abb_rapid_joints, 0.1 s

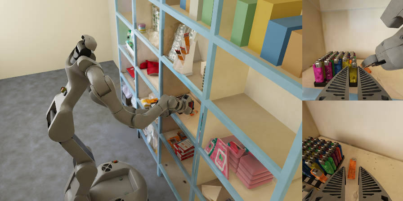R joints -27 -20 -29 -88 29 -50 -1, 715 -53 34, 69 34 -64, 44 -90 0, 40. L joints 51 -7 37 -70 0 -11 46, 626 2 58, 98 14 -15, 14 -99 1, 22. Base. Camera -184 -1477 1269, 30 77 -56, 93 -37 0
T_ROB_R: MoveAbsJ [-26.5,-19.8,-28.9,-88.1,28.6,-49.7,-0.6], vmax, fine, tool0;
T_ROB_R: g_MoveTo 39.5;
T_ROB_L: MoveAbsJ [50.9,-7.2,37.5,-69.5,-0.3,-10.9,45.8], vmax, fine, tool0;
T_ROB_L: g_MoveTo 21.6;
Set_base [0.0,0.0,0.0];

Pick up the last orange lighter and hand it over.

T_ROB_R: MoveAbsJ [-26.5,-19.6,-28.9,-87.6,28.6,-49.6,-0.6], vmax, fine, tool0;
T_ROB_R: g_MoveTo 40.9;
T_ROB_L: MoveAbsJ [51.0,-7.1,37.4,-69.6,-0.5,-10.6,45.6], vmax, fine, tool0;
T_ROB_L: g_MoveTo 10.7;
